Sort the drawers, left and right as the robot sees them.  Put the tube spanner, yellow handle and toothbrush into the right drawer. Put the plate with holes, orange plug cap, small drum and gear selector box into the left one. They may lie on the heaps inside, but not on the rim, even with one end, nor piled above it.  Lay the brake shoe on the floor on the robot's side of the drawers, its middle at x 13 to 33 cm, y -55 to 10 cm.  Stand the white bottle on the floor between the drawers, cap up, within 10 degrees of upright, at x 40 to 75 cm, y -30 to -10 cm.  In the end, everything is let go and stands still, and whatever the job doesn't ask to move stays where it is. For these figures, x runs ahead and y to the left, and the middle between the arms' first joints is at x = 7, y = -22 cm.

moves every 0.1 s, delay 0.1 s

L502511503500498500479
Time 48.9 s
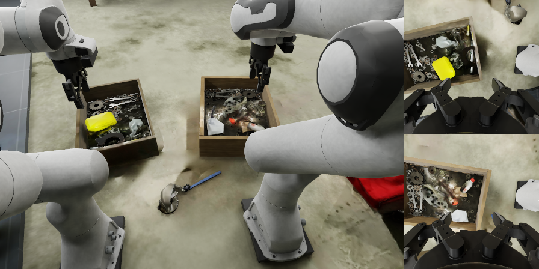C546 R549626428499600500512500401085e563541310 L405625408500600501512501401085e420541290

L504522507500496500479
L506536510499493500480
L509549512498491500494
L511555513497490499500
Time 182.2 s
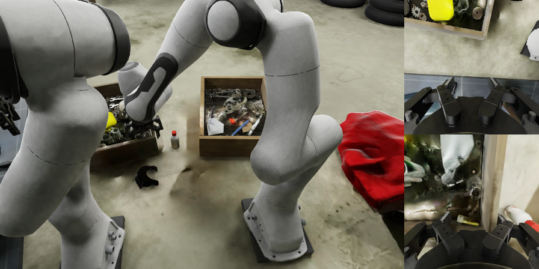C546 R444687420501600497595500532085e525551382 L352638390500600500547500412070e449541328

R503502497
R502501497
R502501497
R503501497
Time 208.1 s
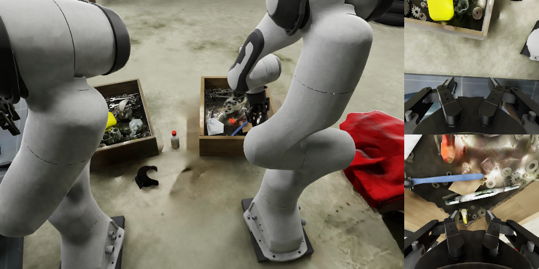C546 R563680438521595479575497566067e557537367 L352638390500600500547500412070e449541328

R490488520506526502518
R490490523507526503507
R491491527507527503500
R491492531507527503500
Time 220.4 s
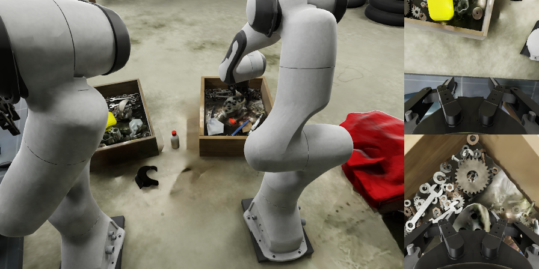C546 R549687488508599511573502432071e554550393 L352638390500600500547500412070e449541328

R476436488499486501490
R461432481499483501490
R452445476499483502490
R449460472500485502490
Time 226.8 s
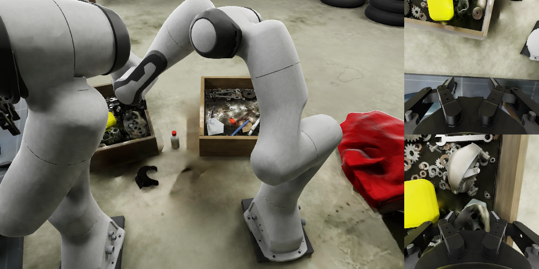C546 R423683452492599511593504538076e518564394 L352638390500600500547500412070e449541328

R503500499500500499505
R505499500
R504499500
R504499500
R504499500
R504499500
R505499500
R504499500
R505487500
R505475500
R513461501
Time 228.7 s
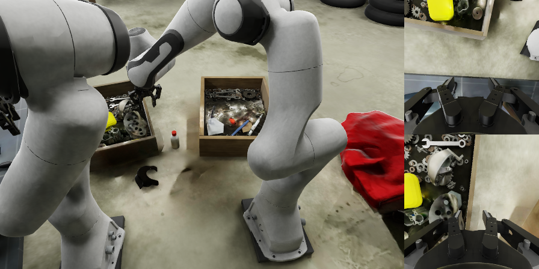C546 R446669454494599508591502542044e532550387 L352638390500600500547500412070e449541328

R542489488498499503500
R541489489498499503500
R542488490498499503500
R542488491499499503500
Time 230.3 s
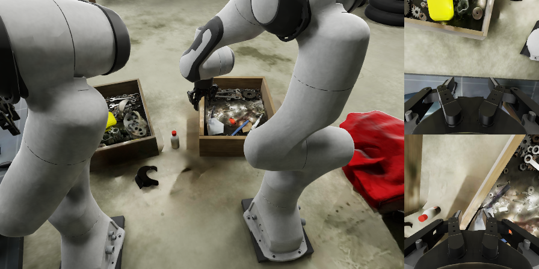C546 R505669452494600501587505549044e549537366 L352638390500600500547500412070e449541328

R539488497
R539488497500499503500
R539488497
R538488497499499503500
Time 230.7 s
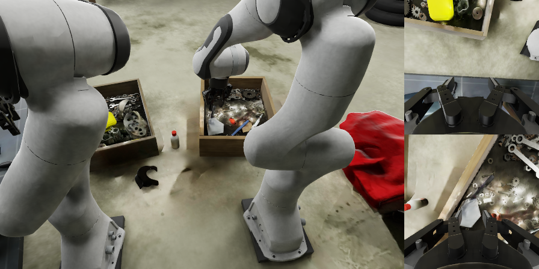C546 R519669452493600500586505551044e551536362 L352638390500600500547500412070e449541328

R537491497
R534493498499499503500
R528495498499499503500
R521495499499499503500
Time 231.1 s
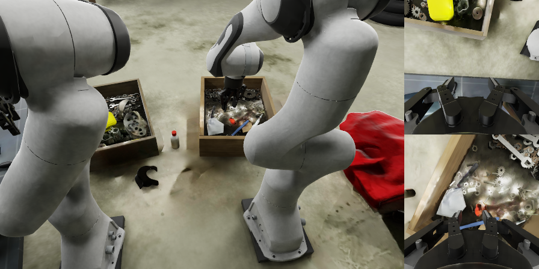C546 R534669451494600499585506552044e553535360 L352638390500600500547500412070e449541328

R510499499499500503500
R501502500500500503500
R495505501500500503500
R493506502500500503500
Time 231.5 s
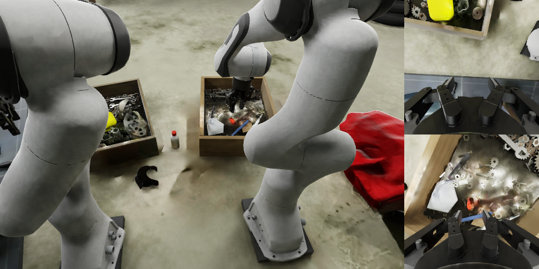C546 R539671449494600497585507553044e554535361 L352638390500600500547500412070e449541328

R493507505501500503500
R493508507501500503500
R493509508501501503500
R494510508501501503500
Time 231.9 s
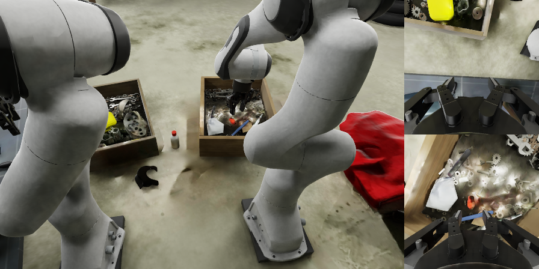C546 R539673448494600497584507553044e554535361 L352638390500600500547500412070e449541328

R494509509501501503500
R494506509501500503500
R493503509501500503500
R493501509501500503500
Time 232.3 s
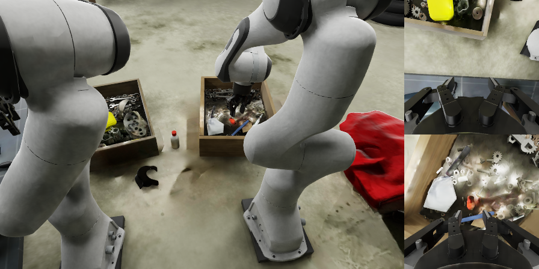C546 R539675448494600497584507553044e555536363 L352638390500600500547500412070e449541328

R493500509501501503500
R493499509501501503500
R492500509500501503500
R493500507
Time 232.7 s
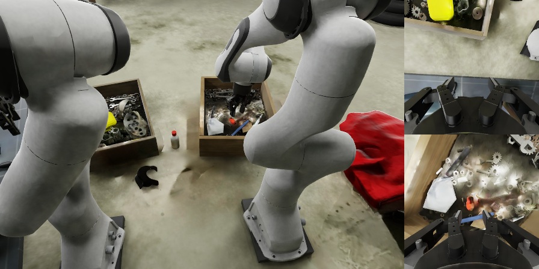C546 R539675449493600498584507553044e555536364 L352638390500600500547500412070e449541328

R494500506
R495500505
R496500502
R497499500
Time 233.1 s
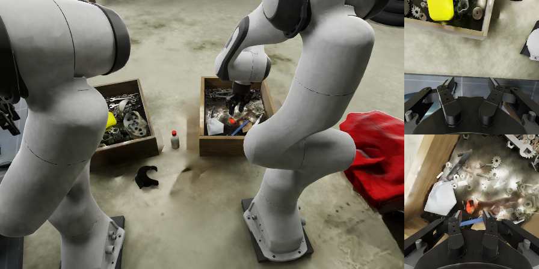C546 R538675451491600498585509553044e555536365 L352638390500600500547500412070e449541328

R498499498
R499498498
R500498498
R501498498
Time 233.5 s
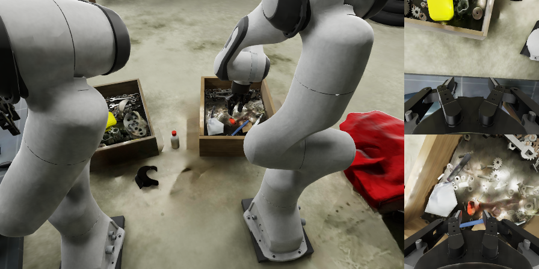C546 R537676451491600498584509553044e555536366 L352638390500600500547500412070e449541328

R501498498
R501498499
R501498499
R501498499
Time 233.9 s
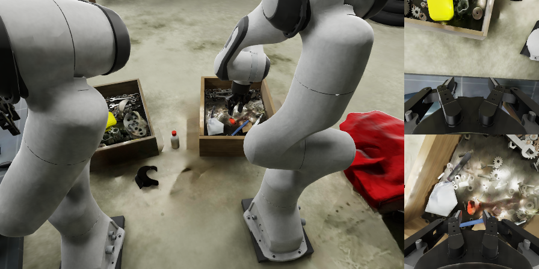C546 R538676451491600497584509553044e555536366 L352638390500600500547500412070e449541328

R501498499
R501498499
R501498499
R501498499
R501498499
R501498499
R500501499
R500504498501499500500
R500507497
R500510497
R500513496502498500500
R499516496
R499515496
R498517497
R498518499
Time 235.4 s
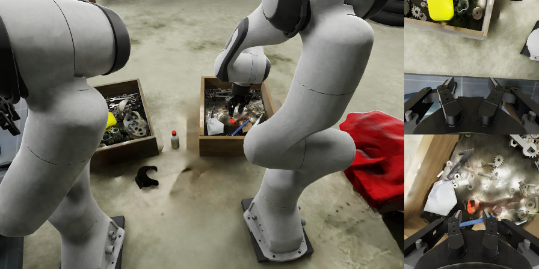C546 R538677450491600498584509553044e555536366 L352638390500600500547500412070e449541328

R497520500
R497522500
R497523500
R497523500
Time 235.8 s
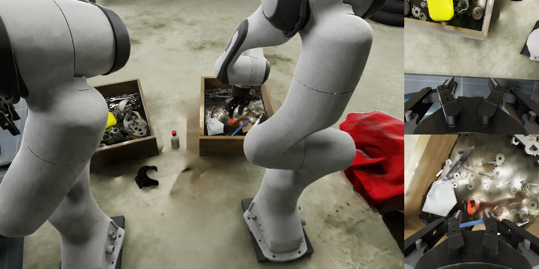C546 R538679449491600498584509553044e555537367 L352638390500600500547500412070e449541328

R497523500
R497522500
R497522500
R497522501
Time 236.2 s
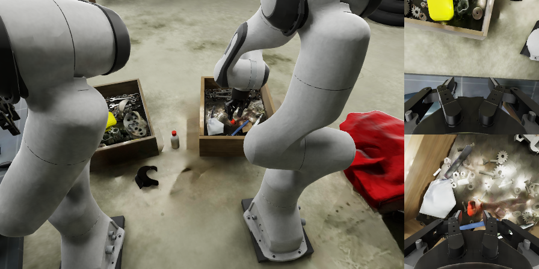C546 R537682449490600498584509553044e555538370 L352638390500600500547500412070e449541328

R497522501
R498519501
R499516501
R499513501
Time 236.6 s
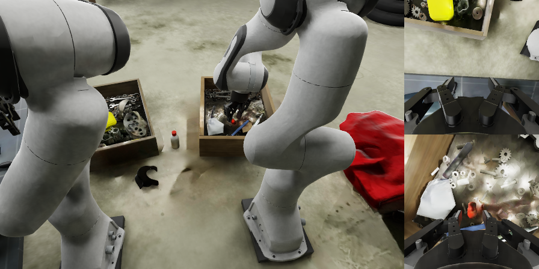C546 R537685449490599498584509553044e556538372 L352638390500600500547500412070e449541328

R499511501
R499511502
R499511502
R499510501
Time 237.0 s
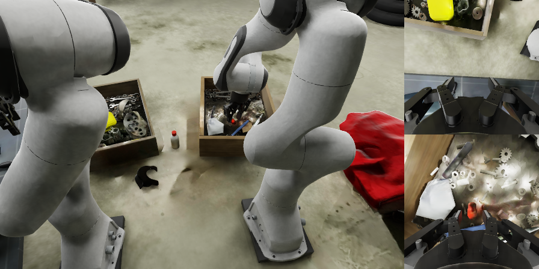C546 R537685450490599499584509553044e556539374 L352638390500600500547500412070e449541328

R500509500
R501505500
hold
R501498501
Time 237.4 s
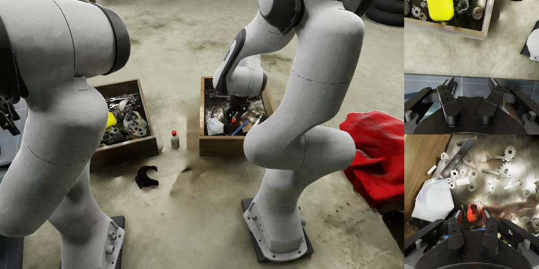C546 R536688449491600499583509555044e556540376 L352638390500600500547500412070e449541328

R500497501
R500497501
R500497501
R500497501
R500497501
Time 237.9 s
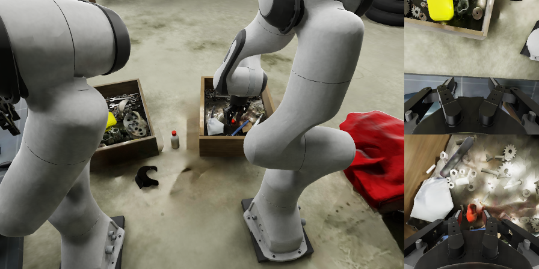C546 R537688449491600499583509555044e556540376 L352638390500600500547500412070e449541328

R500497501
R500497500
R500497500
R500498499
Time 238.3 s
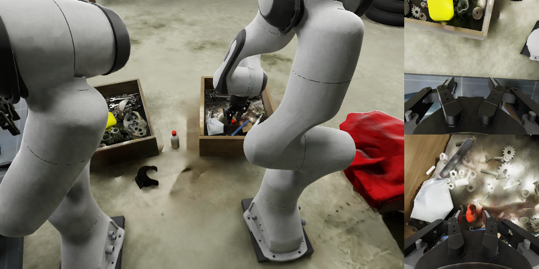C546 R537688450491600499584508554044e556540376 L352638390500600500547500412070e449541328

R500498499
R500498499
R500498499
R500498498
R500499498
R500500497
R500500497
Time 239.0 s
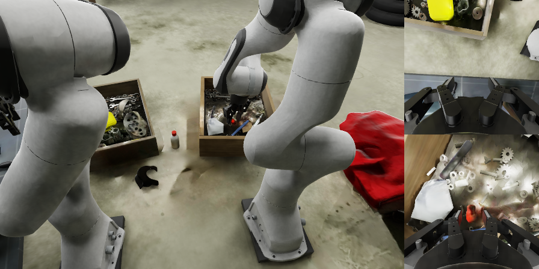C546 R537688450491600499584508554044e556540376 L352638390500600500547500412070e449541328

R500500498
hold
hold
hold
R500500499500500500460
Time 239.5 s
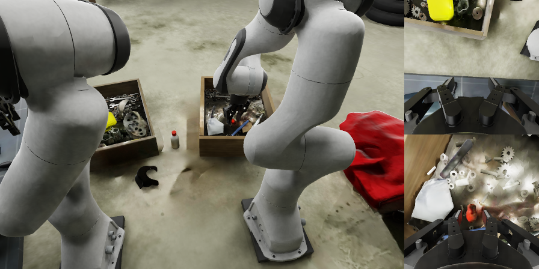C546 R537688450491600499583508554044e556540375 L352638390500600500547500412070e449541328

R500500499500500500460
R500500499500500500460
R500500499500500500473
R500500499500500500480
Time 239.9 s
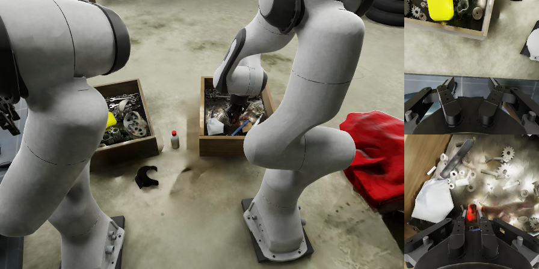C546 R537688450491600499583508554020e556540375 L352638390500600500547500412070e449541328

R500500499500500500480
R500500499500500500480
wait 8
R501491501
R502482501
R501467500
R500455500500502501490
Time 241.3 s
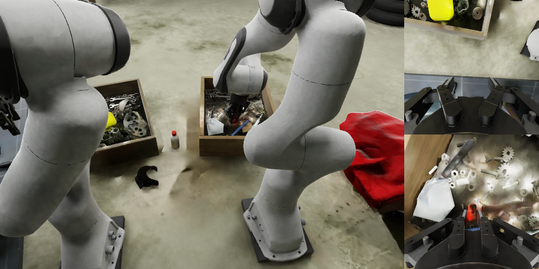C546 R537685449491600498583508555020e555538371 L352638390500600500547500412070e449541328

R490450497501503501490
R479450494501504502490
R466461490501504502490
R456474487500504502490
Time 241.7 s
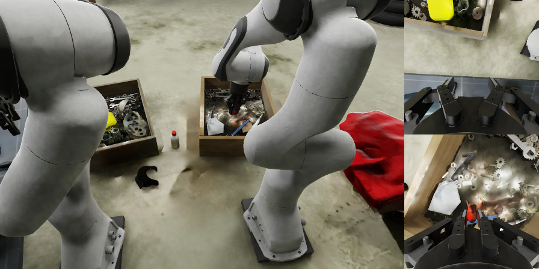C546 R534670449492600499585507553020e553535360 L352638390500600500547500412070e449541328

R453484485500504502490
R451494484499504503490
R451499484499504503490
R453501485499504503490
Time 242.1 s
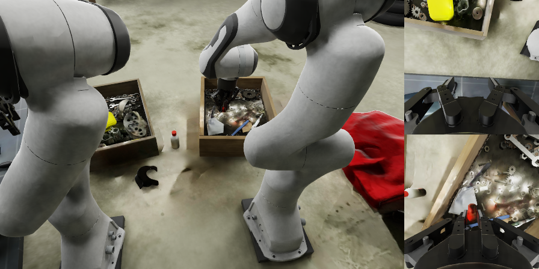C546 R520666444493600500586506550020e551534353 L352638390500600500547500412070e449541328

R452501486499504503490
R451500488500504503490
R450500490500503504490
R448500491500503504490
